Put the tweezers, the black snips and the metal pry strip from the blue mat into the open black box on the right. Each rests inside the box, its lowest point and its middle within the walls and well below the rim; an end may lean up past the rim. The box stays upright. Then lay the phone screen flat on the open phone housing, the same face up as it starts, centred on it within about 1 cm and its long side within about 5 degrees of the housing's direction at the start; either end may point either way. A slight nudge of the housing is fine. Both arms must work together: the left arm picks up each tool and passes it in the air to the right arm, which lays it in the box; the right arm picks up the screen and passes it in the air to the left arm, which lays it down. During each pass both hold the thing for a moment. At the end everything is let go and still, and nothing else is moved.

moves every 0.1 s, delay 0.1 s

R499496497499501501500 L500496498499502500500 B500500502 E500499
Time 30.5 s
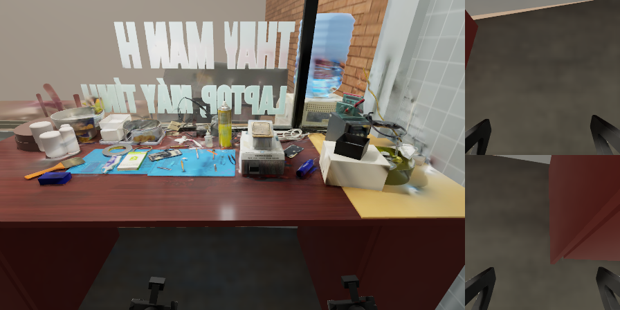C526 R586687366508562578599486501090e576654215 L434688364489562578599516501089e445654213 E500527

R498488495499502501500 L503492496499505501500
R497477487498505503500 L503480491498510502500
R494470481497508505500 L499473485497514503500
R491462474495510507500 L498464482496517505493
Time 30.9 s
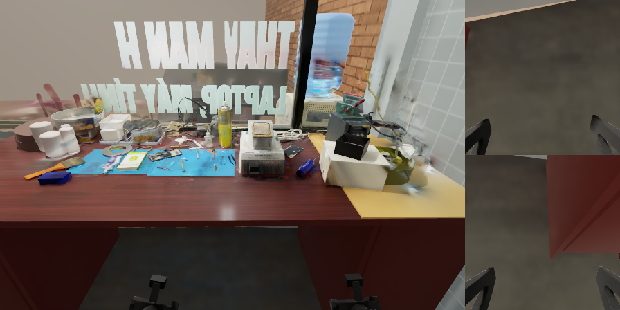C526 R586680361511566575599489494090e574654213 L437682361499564576598516488089e437652212 E500527

R489462467493510508500 L496459481495519506493
R491471483498506505500 L498473488497513504495
R497466479496505503500e597486496 L503470490496515504495e451482504
R503453471493508503500e598482501 L506464489495518504495
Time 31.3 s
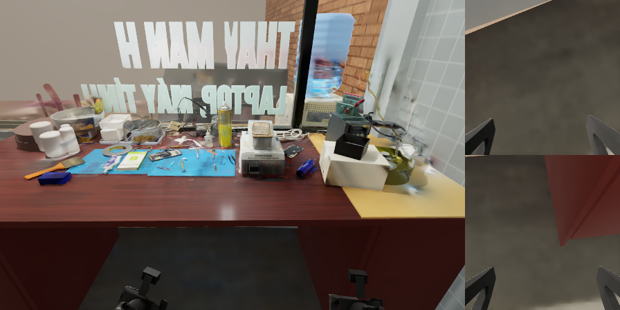C526 R581672356511569571599498486090e575654211 L435670357508567573594520472081e420647210 E500527

R499436470493507503495e598477510 L511455492494522504493e434468520
R493425469493506503495e577470510 L507447497495523506500e431452527
R493414471497502503491e563461507 L506440502495524507493e432437534
R496451482496501500494e546467506 L500472502499509504500e472464513
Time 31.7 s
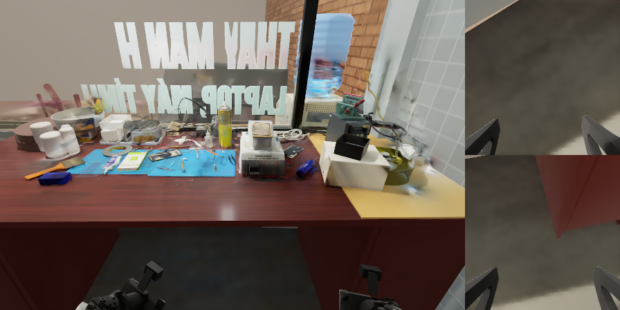C526 R582656348514573567598502478082e595648211 L440658353524574563583519447071e402637214 E500527

R497452488e524470503 L502471501498510504500e472458514
R500449493503499499500 L511466498495516503500
R498457496503500501500 L510473497495514502500
R497477498498501500500 L491474509502504503500
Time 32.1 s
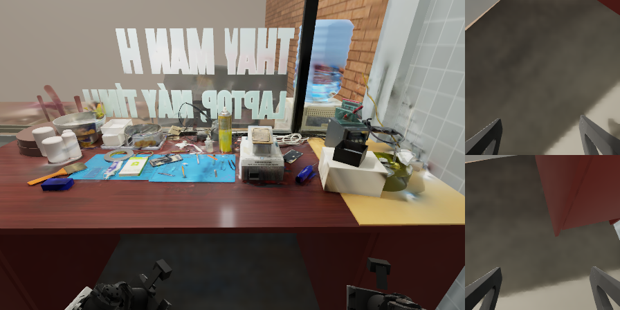C526 R586646345515572568597501477078e605646211 L449656354534578553570516430069e393630224 E500527

R499470496499500500494 L495469507500507503500
R499470496498501499494 L508481496496509501500
R497454495502499500500 L509470497496513503500
R500467498500501500500 L499470504499508503500
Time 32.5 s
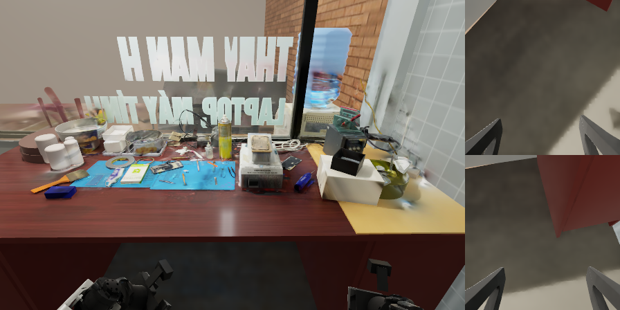C526 R585651343514573567598501478072e606649209 L450662352537579548564516425069e390629225 E500527

R498479498497501499500 L494477507501503502500
R500467497500501499495 L499472504499507503492
R499469497498501499495 L506482496496508502492
R497455495502499500500 L509470496496513502495
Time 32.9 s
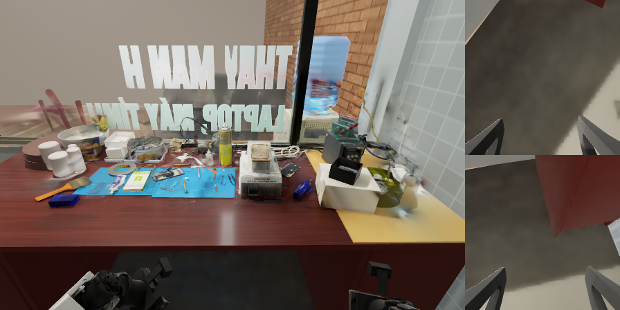C526 R585651341514573567598501479067e606649208 L451666350540582541555514418060e387626228 E500527

R500466497498501499500 L498468506500508502500
R499455495502500500494 L499459506498512504500e488448521
R500467497500501500494 L499473503498508503500
R499479498497502499500 L502486498498505501500
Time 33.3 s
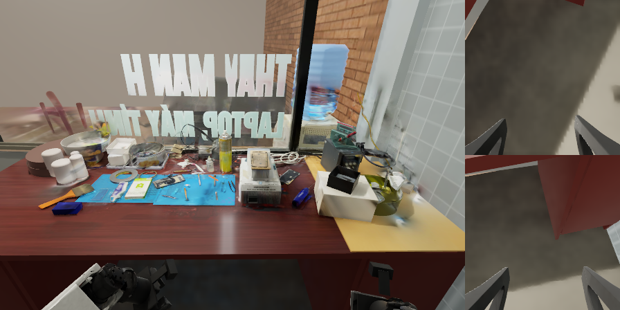C526 R585650338514573567598502478062e605649204 L453664351543583536544515411060e385623232 E500527

R499467497500500500500 L501472502499508502500
R497469496497501500500 L503478499498508502500
R497454495502499500494 L509469496496512503491
R500467497500500499494 L503472501499508502491
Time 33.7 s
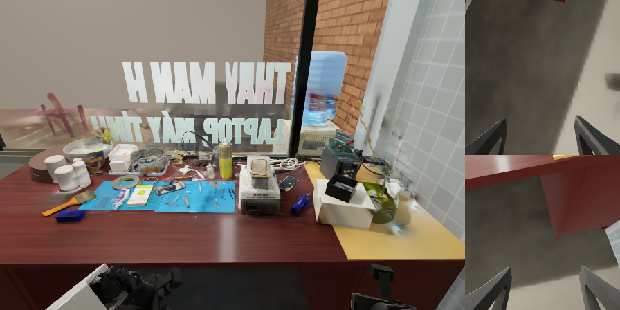C527 R586653338513573567598502478059e607652204 L457671350545585527534512407059e387623236 E500527

R499479498497501499500 L500479504501504501495
R500467497500501500500 L502474500499508502500
R500469497498502499500 L504483493496508502500
R496455495502499500494 L511474488495512502500
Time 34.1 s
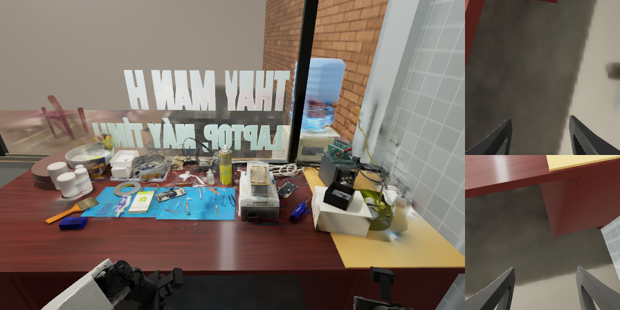C527 R586652339514573567598501479054e607650205 L458674349545587518522509403051e387620241 E500527

R499467497500500500494 L506473497499508502500
R498478498497501499500 L502480502501504501500
R500467497500501499500 L507476494499508502500
R500469497498501499500 L506483490497508502500
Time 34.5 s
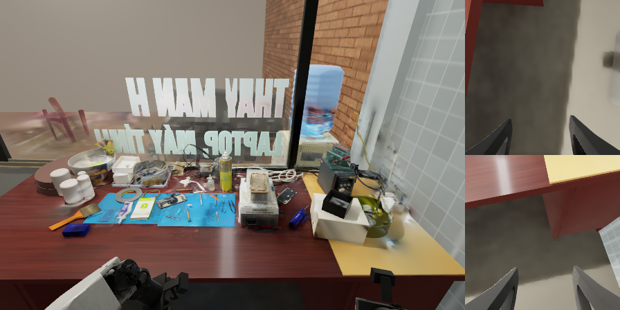C527 R586655338515574566598500478048e606652204 L459677349546588515513509401051e387622244 E500527

R498457495502500500495 L512475486496512503492
R500469497498501500495 L508476494498508501492
R498460495501500500500 L510466494498512502495
R499469497498501499500 L506477495498508502500
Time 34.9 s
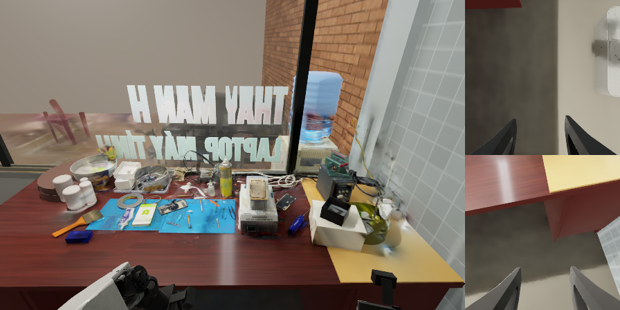C526 R585651335514573567598501478043e606649201 L464678343545589503498505400043e388620246 E500527

R498470497 L509476493498509502500
R499470497497501499500 L512473490497511502500
R499476498 L508479490497510502500
R500484499 L505482498500505501500
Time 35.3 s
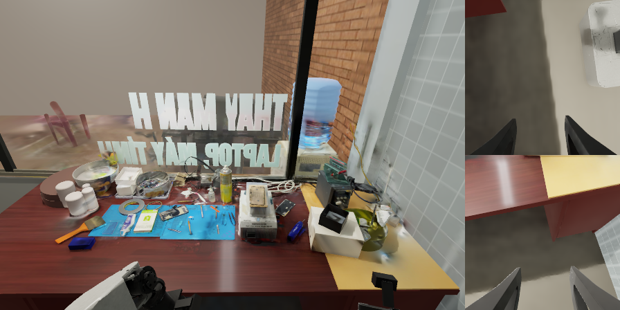C527 R586652334514574566598501478043e606650200 L469681337543590493484500401043e391621248 E500527

R500490500 L501489500
R499494500 L500495499
R499497500 L499499499
R499497500 L498500499
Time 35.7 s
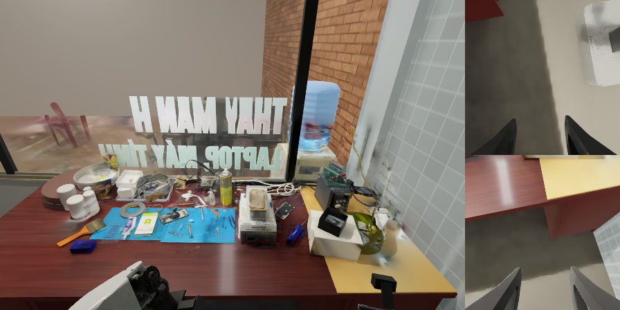C527 R588657336514574566598500478043e608653202 L472685341543590494484501401043e394625251 E500527

R499497500 L498500499
R499497500 L498500499
R500497500
R500498500
hold
R500498500
R500498500
R500498500
hold
R500498500
R500498500
R500498500
hold
R500498500
R500498500
R500498500
R500498500
R500498500
R500498500
R500498500
R500498500
R500498500
R500498500500500500500 E440676
E440676
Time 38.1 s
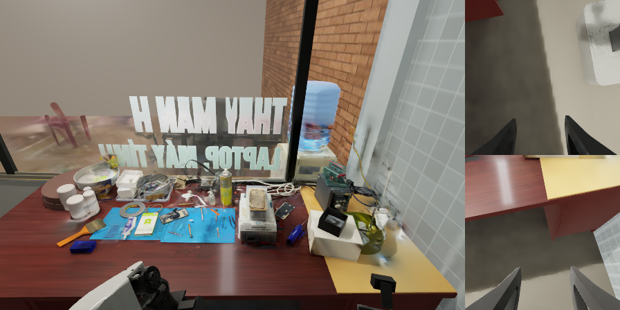C527 R588657336515574566598500478043e608653202 L472685341543590493484501401043e394625251 E498531

E467635
E500559
E500511
hold
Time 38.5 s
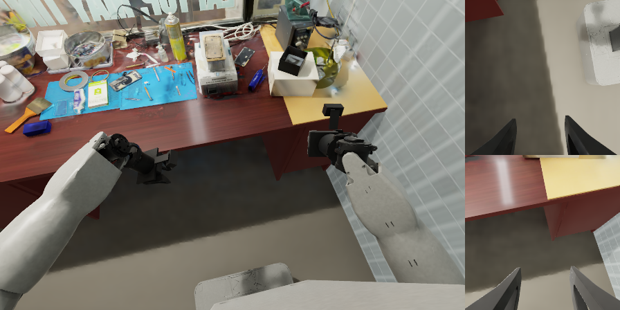C562 R561645346500574567600500499043e609641220 L446673326543590503505501400043e388612223 E488562

hold
B505500501
B510499503
B515499504
B518499504
B520498504
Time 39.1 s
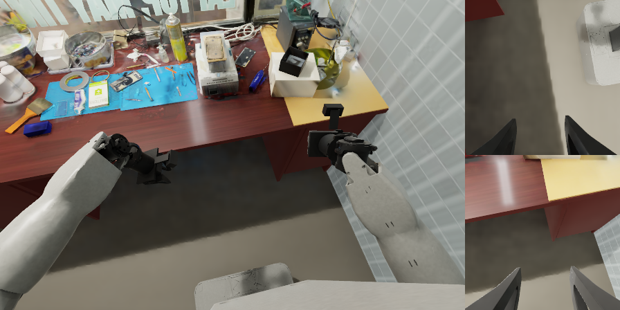C562 R561645344500574567600500500043e610641218 L447673324543590503505501400043e390612220 E488562

B520498504
B520498504
B520498504
B520498505
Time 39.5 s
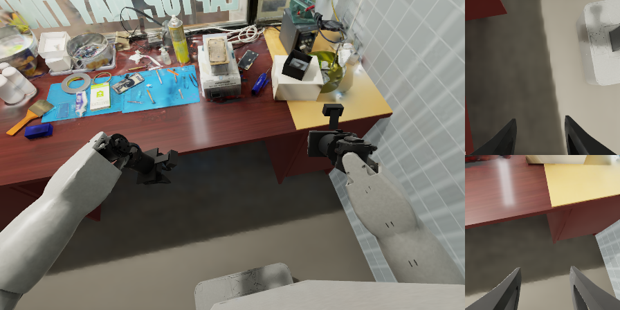C562 R562647343500574567600500500043e611643216 L448675322543590503505501400043e390614218 E488562

B520498505
B520498505
B520498504
B520498504
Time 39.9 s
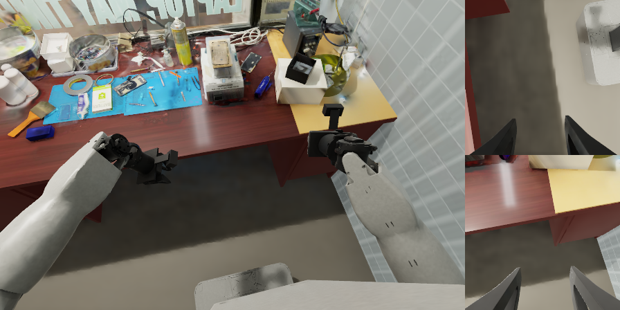C562 R563649345501574567600500499043e610644218 L448676326543590502504501400043e390616222 E488562

B520498504
B520498504
B520497505
B520497505
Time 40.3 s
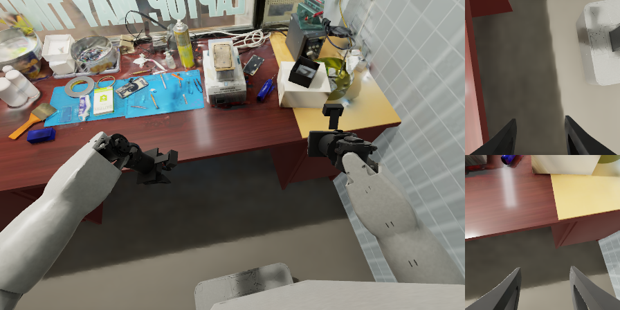C562 R565645345500574567600500499043e613640218 L450673325543590503505501400043e393612221 E488562

B520497504
B520498504
B520498504
B520498504
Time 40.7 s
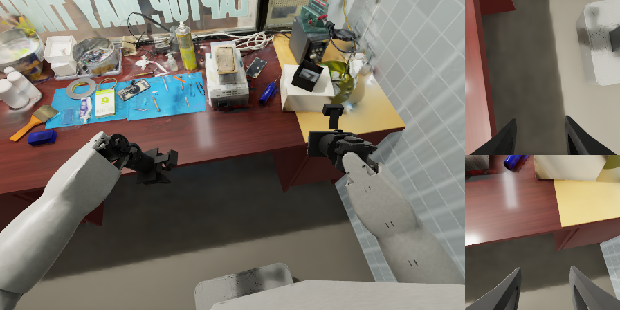C562 R562647346501574567600500499043e610643219 L448675326543590502504501400043e390614223 E488562

B520498505
B520498505
B520498505
B520498504
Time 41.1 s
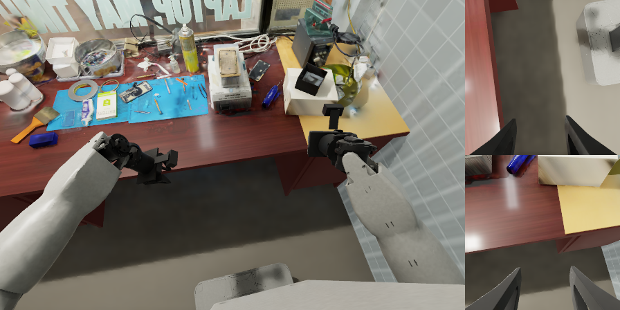C562 R565648341500574567600500499043e613644214 L451676321543590503505501400043e393615217 E488562

B519498504
B519498504
B519497504
B520497505
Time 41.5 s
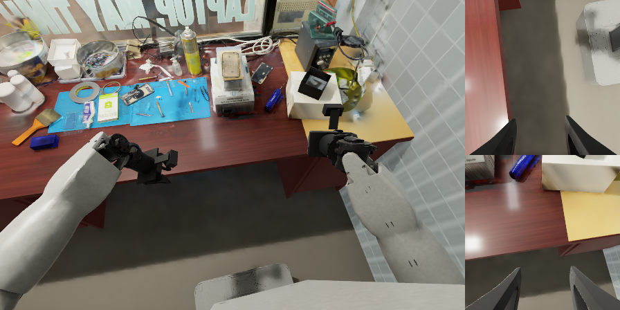C562 R564647339500574567600500500043e614643213 L450675318543590503506501400043e393615213 E488562

B520497505
B520498505
B520498504
B520498504
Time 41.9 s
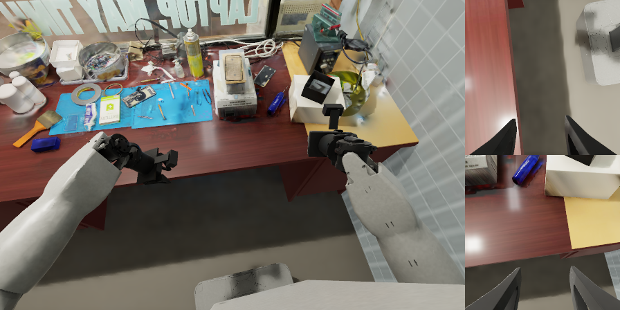C562 R563649343500574567600500500043e612644217 L449677323543590503505501400043e391616219 E488562

B520498504
B520498504
B520498505
B520498505
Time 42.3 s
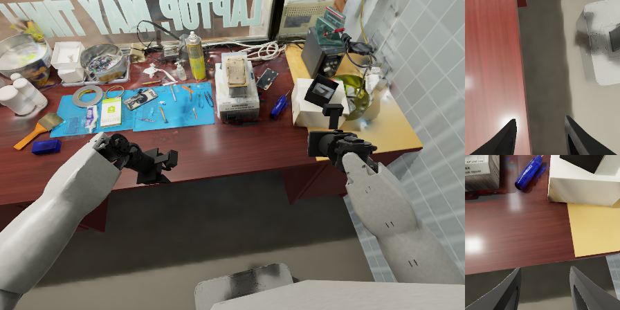C561 R564643344501574567600500499043e611639217 L449671325543590502504501400043e391610221 E488562

B520498504
B520498504
B520498504
B520498505
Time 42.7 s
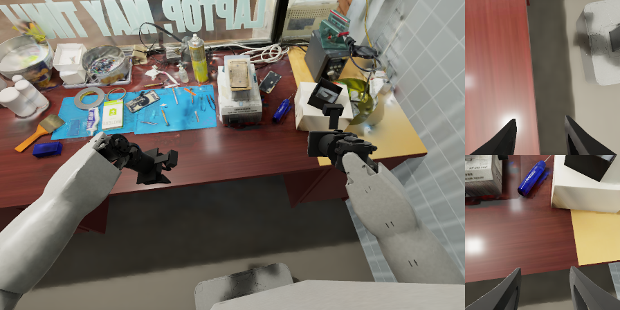C562 R564645343500574567600500500043e613641217 L450673323543590503505501400043e393612218 E488562

B520498505
B520498504
B520498504
B520499504
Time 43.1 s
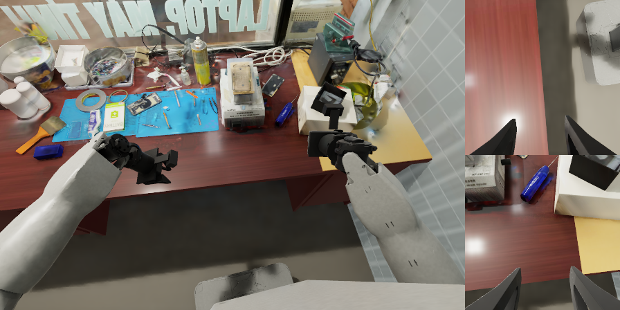C562 R562646347500574567600500500043e611642221 L447674326543590503506501400043e391614222 E488562

B520499505
B520499505
B520499505
B520499504
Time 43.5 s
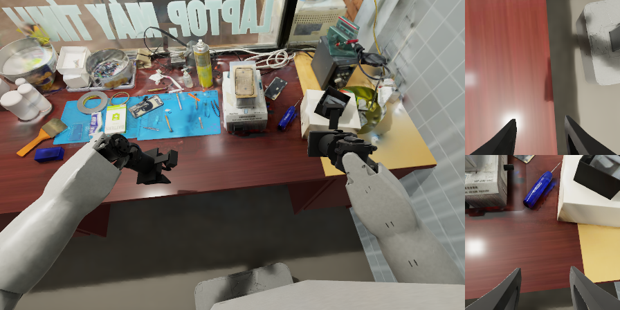C562 R561644348501574567600500499043e608640221 L446672329543590502504501400043e388611225 E488562

B520499504
B520499504
B520499504
B520499505
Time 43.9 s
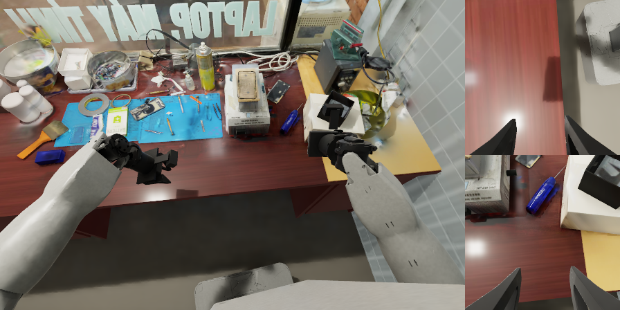C562 R565647347501574567600500499043e612643220 L451675328543590502504501400043e392615224 E488562

B520500505
B520500504
B520500504
B520499504
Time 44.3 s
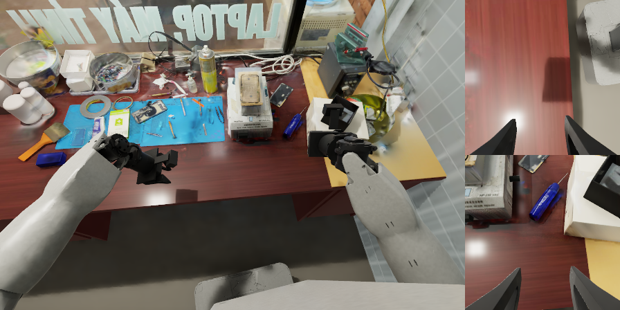C561 R560647347500574567600500499043e609643221 L446675327543590503505501400043e388614223 E488562

B520499505
B520499505
B520499505
B520500504
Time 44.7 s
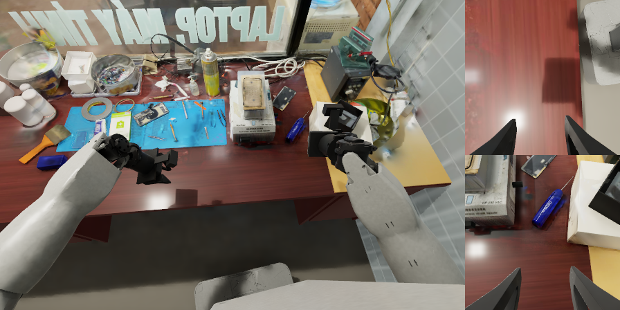C562 R567647342501574567600500499043e614642215 L452675323543590502504501400043e394614219 E488562

B520500504
B520500504
B520499504
B520499505
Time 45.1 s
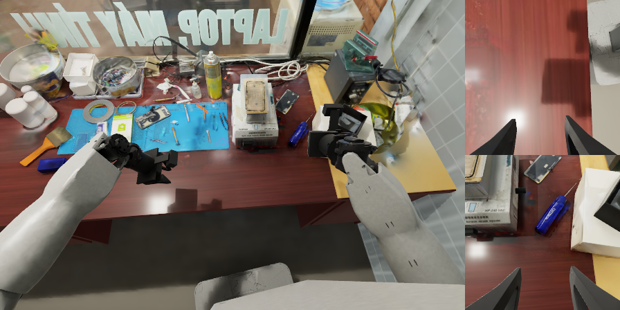C562 R559645344501574567600500499043e606641218 L444673325543590502504501400043e386613222 E488562

B520499505
B520499504
B520499504
B520499504
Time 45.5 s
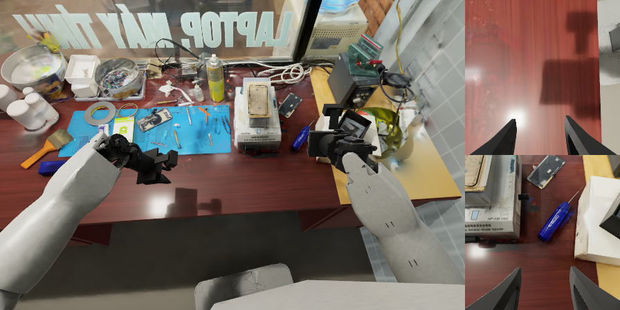C561 R560646349500574567600500500043e609642222 L446674328543590503505501400043e389613224 E488562

B520500504
B520500504
B520500505
B520499505
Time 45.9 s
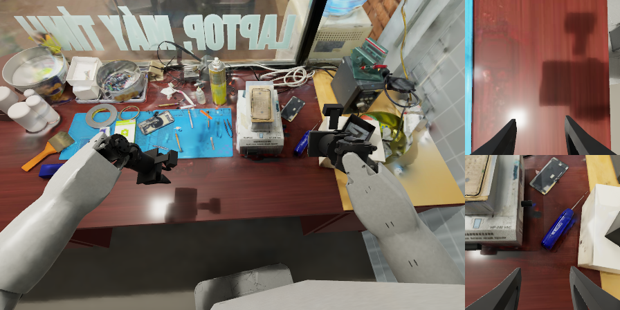C562 R565647344501574567600500499043e613642217 L451674324543590503504501400043e393614220 E488562

B520499504
B520499504
B520499504
B520499505
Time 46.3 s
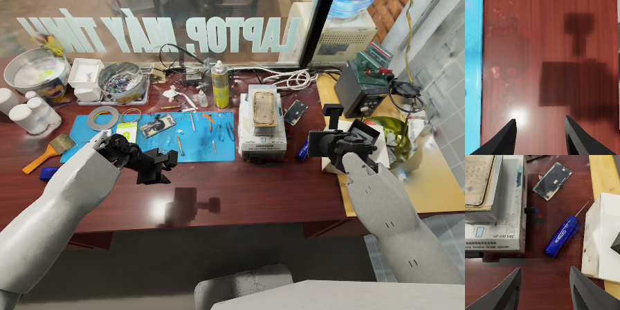C562 R564645343501574567600500499043e611641216 L449673324543590502504501400043e391612220 E488562

B520499505
B520500505
B520500504
B520500504
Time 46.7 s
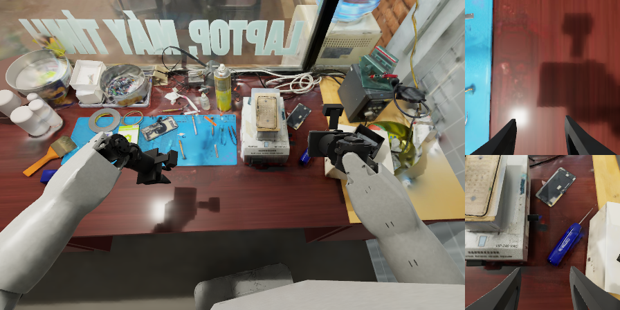C562 R561647346500574567600500499043e610643220 L447675326543590503505501400043e389614222 E488562

B520499504
B520499504
B520499505
B520499505
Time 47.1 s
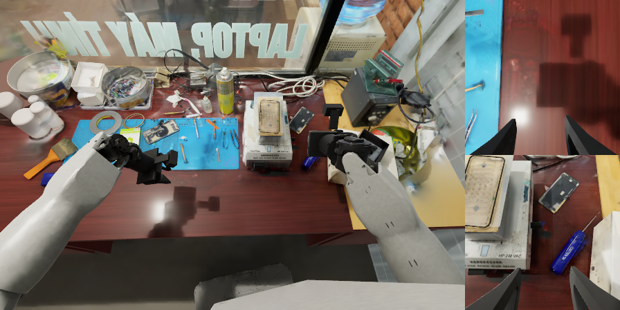C562 R561647344500574567600500499043e609643218 L447675325543590503505501400043e389614221 E488562

B520499504
B520499504
B520499504
B520500504
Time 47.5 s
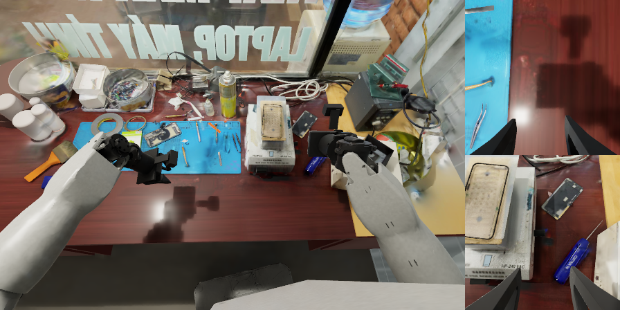C562 R563645339500574567600500500043e612641213 L449673319543590503505501400043e392612215 E488562

B520500505
B520500505
B520499504
B520499504
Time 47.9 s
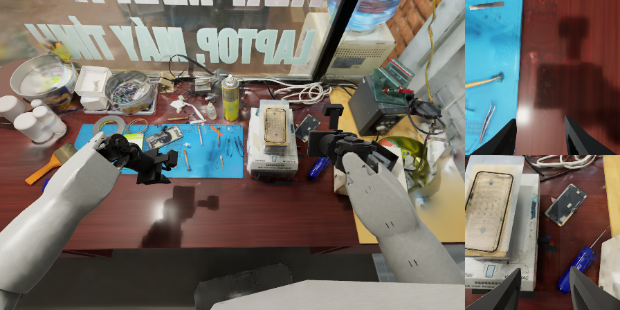C562 R560645345500574567600500500043e609641219 L446673324543590503505501400043e389613220 E488562

B520499504
B520499505
B520499505
B520499505
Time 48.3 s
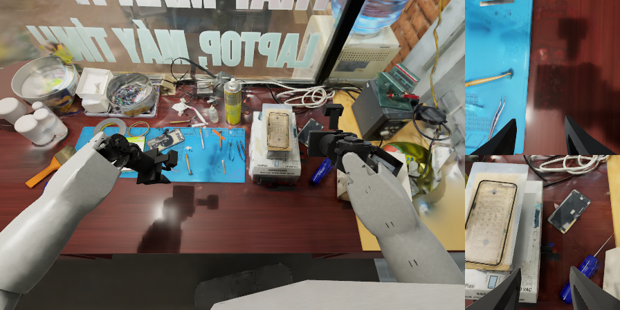C561 R562645348500574567600500500043e611641222 L448673327543590503505501400043e391612223 E488562

B520499504
B520500504
B520500504
B520500504
